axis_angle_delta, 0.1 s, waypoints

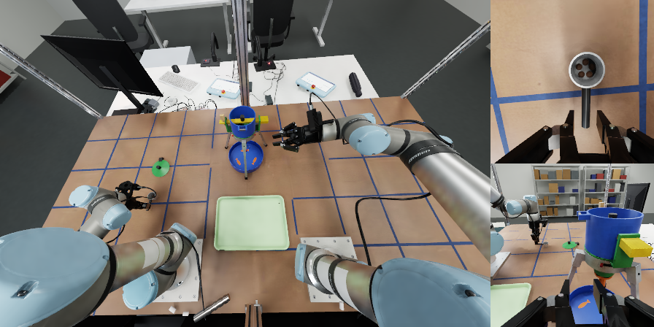R 512 -128 309, 7 94 -34, 100 -8 0, 32. L 288 577 44, 0 0 -100, -10 -100 0, 31. Camera 182 -19 813, 41 4 -91, -2 -100 -5

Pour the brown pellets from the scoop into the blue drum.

right position: 0.0 0.0 0.0; rotation: -0.26 0.41 -0.88 0.2; gripper: 3.2
left position: -0.1 -0.1 -1.1; rotation: -0.46 -0.60 -0.65 0.3; gripper: 0.0
